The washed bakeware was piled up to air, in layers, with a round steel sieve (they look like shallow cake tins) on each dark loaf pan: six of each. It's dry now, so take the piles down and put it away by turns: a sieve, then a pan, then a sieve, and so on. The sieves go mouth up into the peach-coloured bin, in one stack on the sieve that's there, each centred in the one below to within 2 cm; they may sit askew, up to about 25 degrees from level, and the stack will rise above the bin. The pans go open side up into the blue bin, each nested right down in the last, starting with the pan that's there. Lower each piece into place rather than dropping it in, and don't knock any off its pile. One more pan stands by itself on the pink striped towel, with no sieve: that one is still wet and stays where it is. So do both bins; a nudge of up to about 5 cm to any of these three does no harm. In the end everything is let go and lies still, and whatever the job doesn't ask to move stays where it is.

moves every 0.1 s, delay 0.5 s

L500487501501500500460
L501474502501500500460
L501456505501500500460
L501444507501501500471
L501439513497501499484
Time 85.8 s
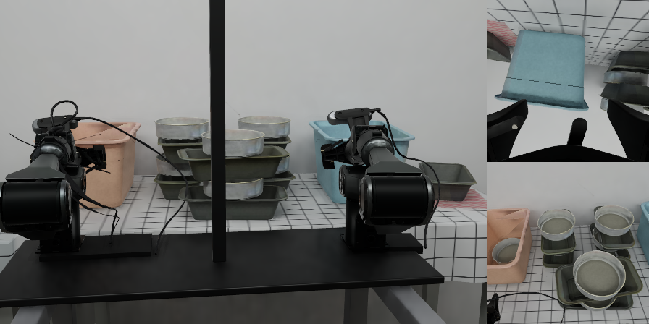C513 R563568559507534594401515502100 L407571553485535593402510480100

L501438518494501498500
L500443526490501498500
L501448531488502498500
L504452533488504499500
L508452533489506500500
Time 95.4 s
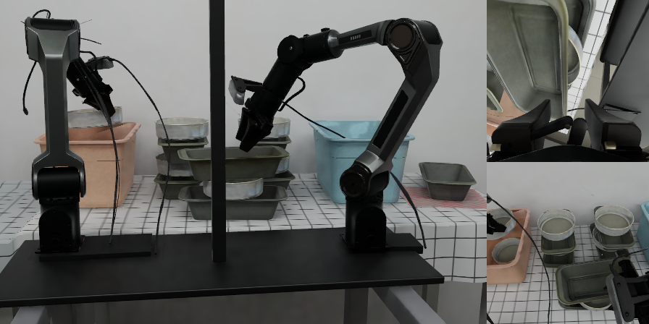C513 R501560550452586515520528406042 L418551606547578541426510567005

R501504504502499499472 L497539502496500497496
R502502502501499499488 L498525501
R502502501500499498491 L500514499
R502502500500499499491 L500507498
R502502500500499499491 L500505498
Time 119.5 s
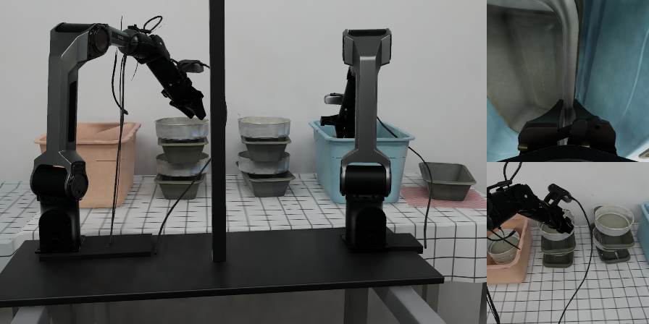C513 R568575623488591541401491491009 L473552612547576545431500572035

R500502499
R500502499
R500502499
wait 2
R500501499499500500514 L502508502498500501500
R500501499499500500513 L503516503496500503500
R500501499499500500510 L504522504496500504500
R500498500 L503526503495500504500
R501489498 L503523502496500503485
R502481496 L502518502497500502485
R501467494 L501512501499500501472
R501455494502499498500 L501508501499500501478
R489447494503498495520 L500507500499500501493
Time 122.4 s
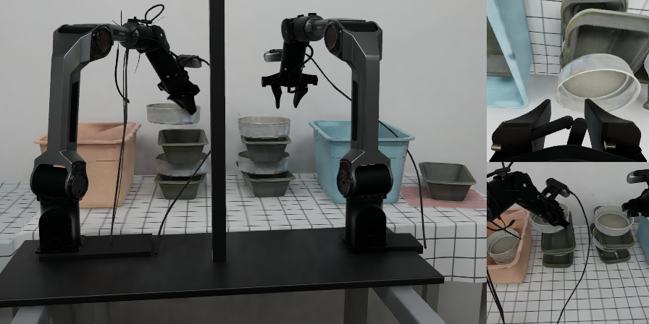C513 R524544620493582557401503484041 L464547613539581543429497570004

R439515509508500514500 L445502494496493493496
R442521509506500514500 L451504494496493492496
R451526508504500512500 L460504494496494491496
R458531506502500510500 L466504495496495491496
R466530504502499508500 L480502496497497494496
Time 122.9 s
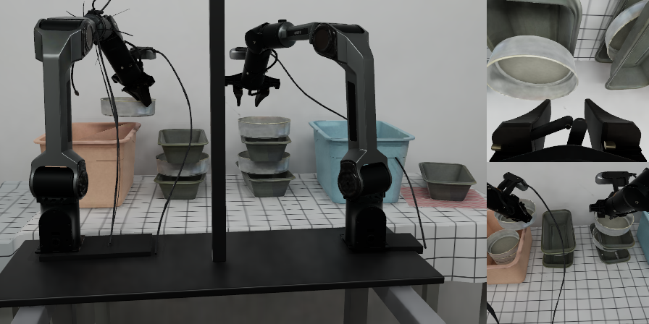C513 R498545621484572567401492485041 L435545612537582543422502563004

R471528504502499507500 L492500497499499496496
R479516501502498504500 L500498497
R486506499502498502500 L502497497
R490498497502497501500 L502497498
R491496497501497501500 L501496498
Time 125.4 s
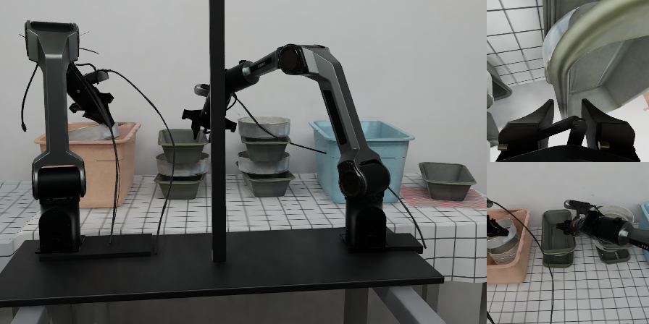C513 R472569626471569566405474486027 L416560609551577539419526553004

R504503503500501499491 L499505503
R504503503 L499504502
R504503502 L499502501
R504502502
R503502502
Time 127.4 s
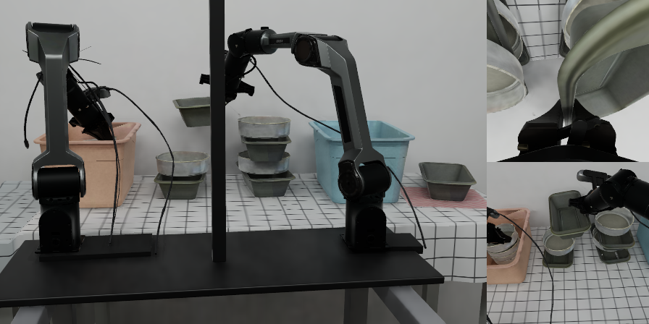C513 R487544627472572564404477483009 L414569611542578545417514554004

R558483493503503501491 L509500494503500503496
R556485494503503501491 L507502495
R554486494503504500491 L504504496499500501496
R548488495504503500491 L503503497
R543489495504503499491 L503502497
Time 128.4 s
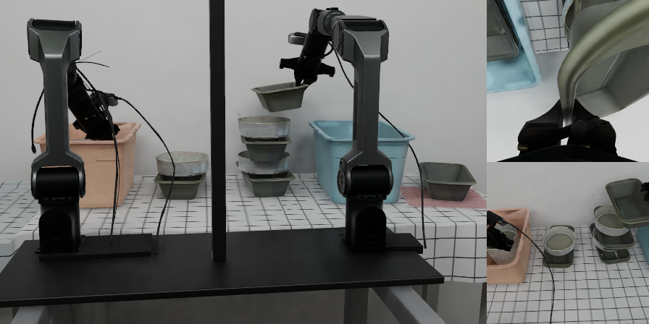C513 R541535628484574565401486492009 L415573610532579553415499553004

R492487497504500504491 L502501498
R492486498504500504491 L502501498
R492486498504500504491 L501501498
R493488499504500503491
R495491500503500502491
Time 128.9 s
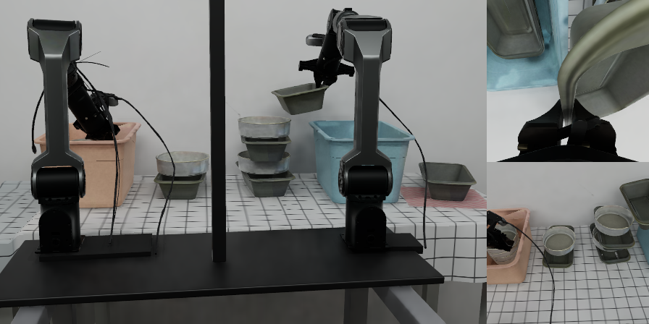C513 R553536628489574566401490494009 L415574610531579552415498553004

R497495501
R498499501
hold
hold
hold
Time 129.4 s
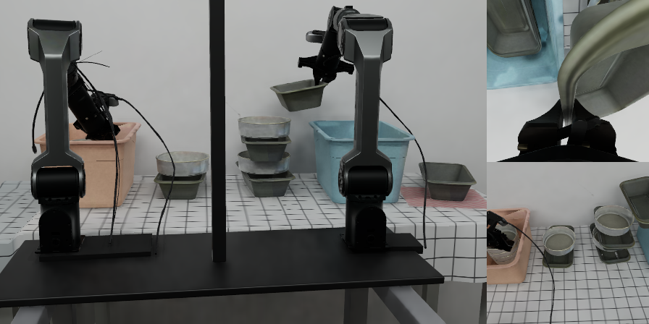C513 R551532627487572568401488494009 L415574610531579552416498554004

hold
hold
R509502495498499499491 L501500500500500499516
R518505489497497498491 L501500500500500499516
R531507484497496498491 L499491498500500500511
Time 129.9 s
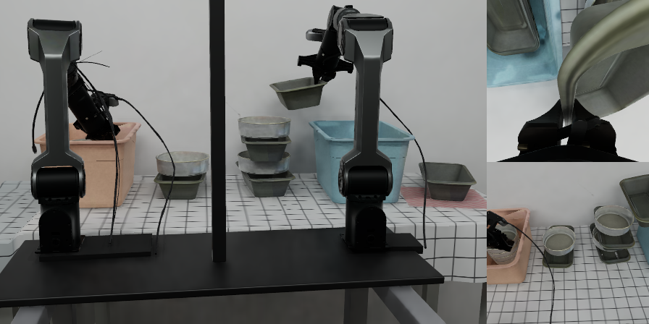C513 R551532628487571569401487494009 L415574610531579552416498554004

R541509481497496497491 L495479499
R548511480498496497491 L495465496
R552513480498496497491 L494454495502500501500
R556521486499497498491 L507447495501503501516
R557528492499499499491 L520445496500505501516
R550535499 L537454499499508500508
R543541503498501500491 L551463500499511499500
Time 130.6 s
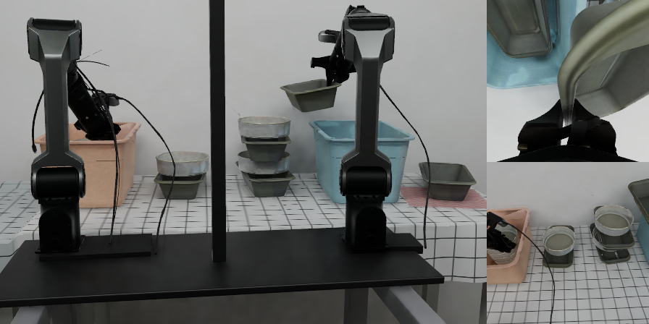C513 R561533624486572568401489491009 L417572608533580550416501555019

R533542507499502499491 L558474503499512498500
R526541508499503498491 L560482506499512498500
R516540509499501496491 L562490509499511498500
R509538508499500495491 L563493510500511498500
R504535506499499494491 L563494510501510498500
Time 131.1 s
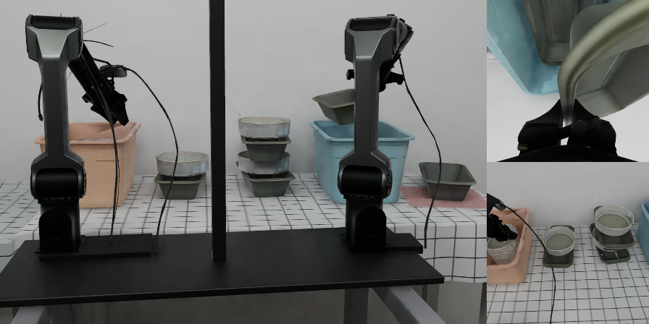C513 R584541621487572568401491490009 L426554605539581544422504562035

R500532504499498493491 L563495511502509498500
R497528502498498494491 L564495511503508498500
R496526501498499494491 L565496512504508498500
R496524501498499495491 L565496512506507497500
R496523500499499495491 L565497513507506496500
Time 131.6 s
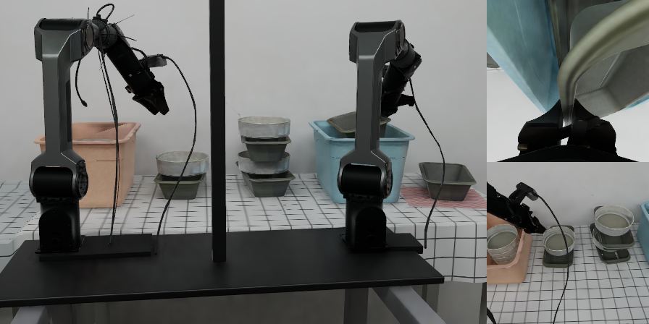C513 R592556624494572569400497494009 L453549605549581532436509576035

R496523500498498496491 L565496514508504495500
R496522500498499496491 L566496515509503494500
R497520500498499497491 L565495515510503493500
R498519499498499497491 L565495515510502493500
R500511498499500499491 L560494514510501492500
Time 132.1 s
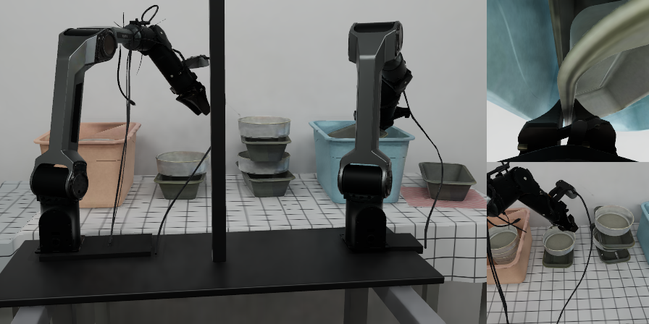C513 R591565625500572569400506494009 L481549607555580524448511585035

R502503498500500500491 L555494513510500492500
R500503498 L548493513510500492500
R498503498 L543492513510499492500
R498504498 L527492512508499494500
R498504497 L513491510506498495500
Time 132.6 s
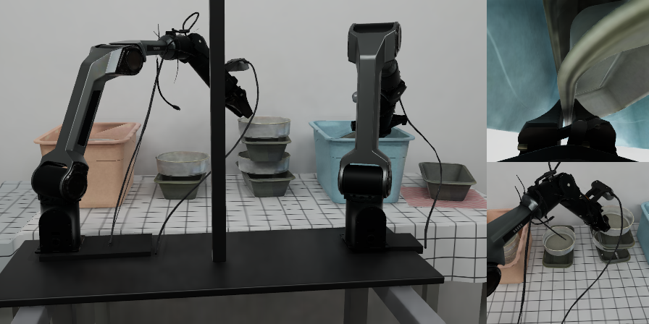C513 R591570625505571570401513494009 L508551610562575524456507589035

R498504497 L505490510505498496500
R498504498 L503489510505497496500
R498504498 L502490509505498497500
R498504498 L502490509504498497500
R499504498 L501492507503499498500
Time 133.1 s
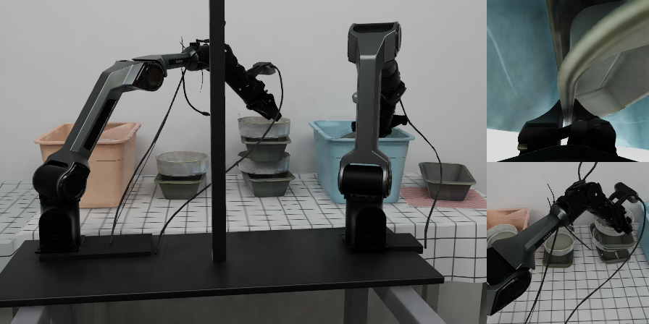C513 R591570625505571571401513494009 L524553612566570528459503591035

R498503498 L501493505502499498500
R498503498 L500497504
R498502499 L499500503
R498502499
R499502500
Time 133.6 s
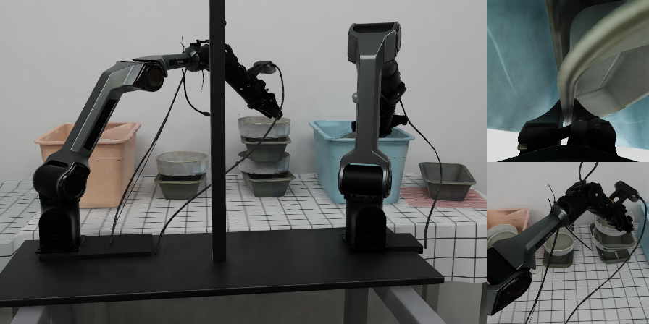C513 R591570625505571570401513494009 L525551614568567531457502590035

R499501500
hold
hold
hold
R500501500500500500514 L503509500499500503500
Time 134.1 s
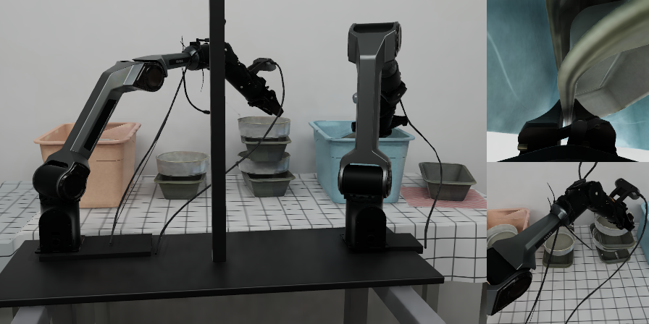C513 R591571625505571570401512494009 L526550614568566532457501590035

R500501500500500500513 L506517501498500505500
R500501500500500500509 L505522502497500505500
L506524499497500505500
L506519497498501504485
L506514496499501503485
L505507495499501502472
L504502495499501501478
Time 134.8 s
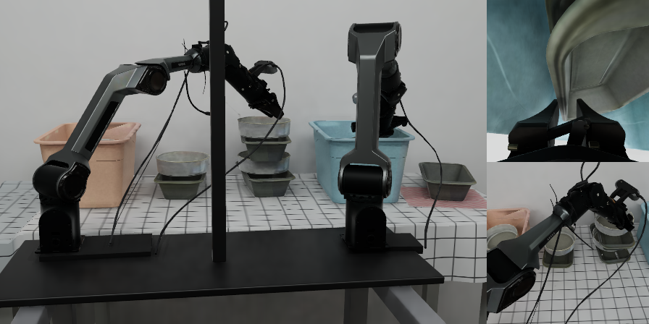C513 R591571624504571570401512494021 L526553616566568532456500590035

L502500496500501501493
L502500496500501501495
L502500495500501501495
L502500495500501501495
R500495498 L502499496
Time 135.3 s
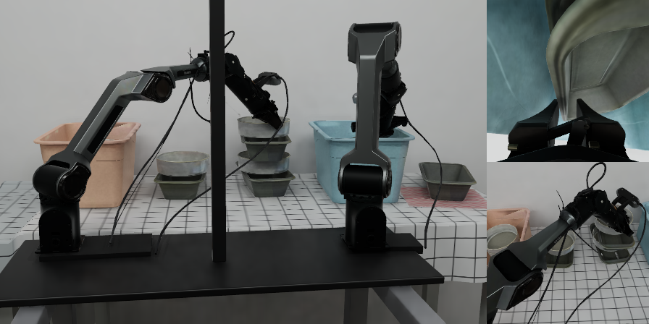C513 R591571624504571570401512494021 L527560617564571531456501590006

R499491496 L501499496
R498481493 L501500497
R496471490
R492464489499500500520 L500493499
R491459490499500499520 L499486499
R485460493499500499509 L499479499501500500495
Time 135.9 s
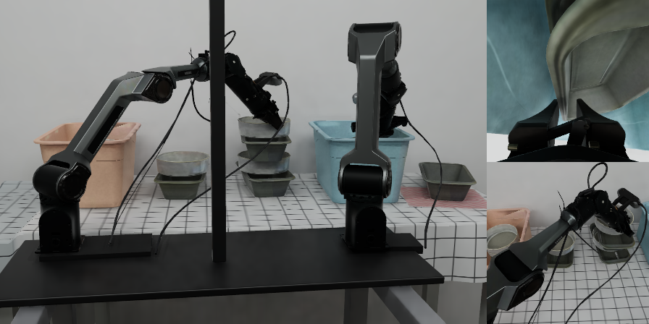C513 R591571624504571570401512494021 L528560616563571530457500590005

R478463495498500499500 L499474501503500500495
R472470497497500500500 L485466502501496500495
R469474499496500500500 L470460501498492501495
R465479501496500500500 L452462504494488501495
R462482502496500500500 L439463507493486500495
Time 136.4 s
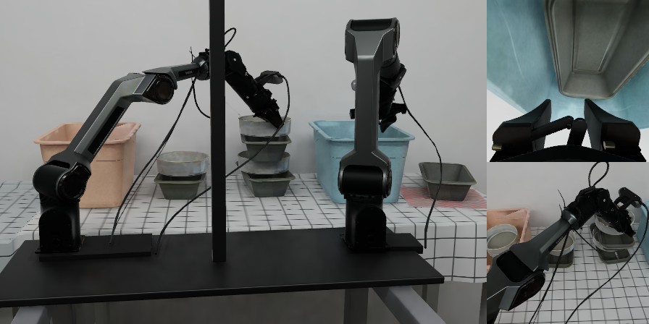C513 R587559620503573568401511493041 L528558615563572529457501590005

R459485504496500500500 L430472512493484499495
R458487505496500499500 L428482512492484499495
R456491507496501499500 L430488510493484498495
R455496508496501499500 L433489510495483497495
R453500510497502498500 L433489510498483496495
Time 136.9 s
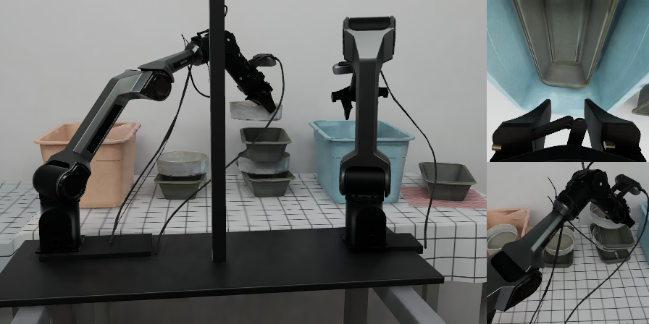C513 R574552619501577563401509491041 L520547613559575530451504587005

R452502510498502497500 L433490510500483496495
R452503511499503497500 L434492510503483496495
R452504512500503496500 L433494511505483496495
R452505512501503495500 L433495511506483497495
R453505513502503495500 L432496511507484498495
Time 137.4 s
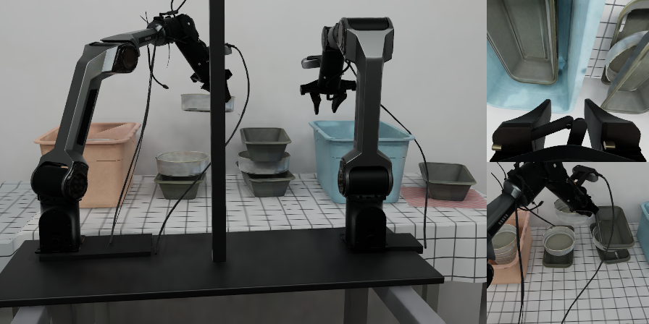C513 R551549620500582557401508488041 L487541616549580535431512571005

R454506513504504494500 L432498510508483499495
R454507513505504494500 L432499510508483499495
R456509512507504493500 L434502509507482498495
R458509512508503493500 L436503509507482497495
R463508511509503494500 L442504508506482496495
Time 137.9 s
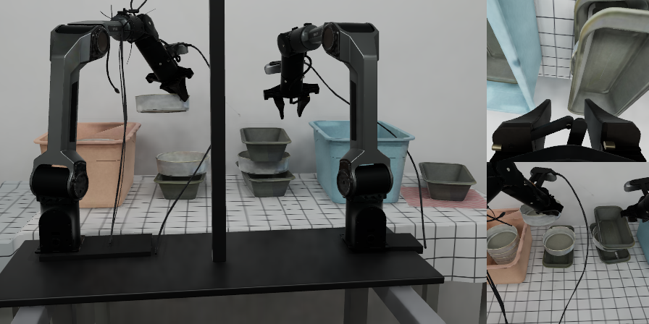C513 R530553623504583555402512488041 L461541617542578546417513554005

R467507511509503494500 L447504507505483496495
R472505511509503494500 L455503506504485496495
R474504510509502495500 L461503506503486496495
R485500508507502496500 L475499505503491497495
R495496506505502498500 L487496504504495498495
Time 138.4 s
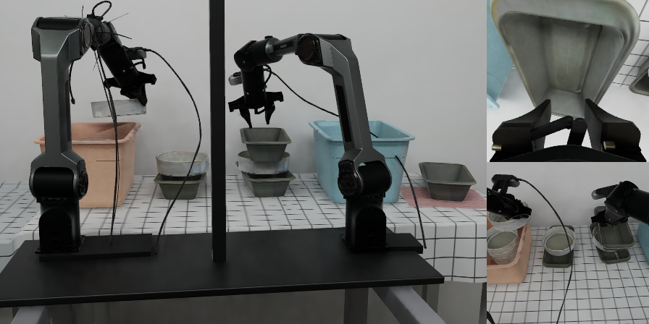C513 R508560626512579560403522491041 L432545619528575560406511531005

R501493505503502499500 L494494503504497498495
R503492505503502500500 L496494502503498499495
R504493505503501499500 L496494502503499500495
R504494505 L496494502503499500495
R503495504 L496495502
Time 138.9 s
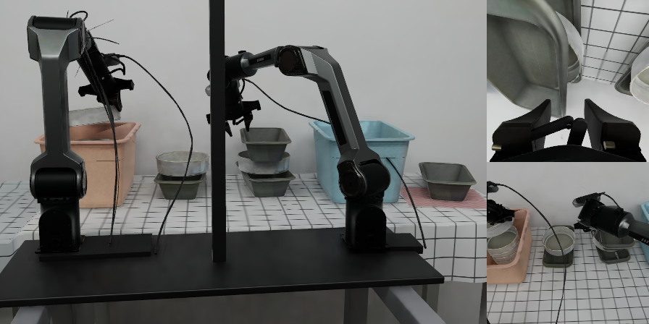C513 R497564627517574566404528493041 L419548619522574564402515516005

R501496503 L497497502
R501498501
hold
hold
hold
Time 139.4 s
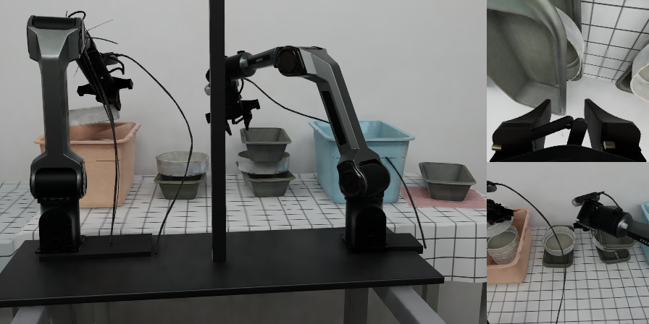C513 R497563628517572567404529494041 L418547620522572566402515516005

R503508502497501500500 L500505498499500496495
R505516504495502500500 L499509497499500493495
R507521505494502500500 L499516498499500491495
R508522505494502500500 L499519499499500491495
R506518505496501501486 L499523500499500493495
R504514504497500501486 L499527501499500495495
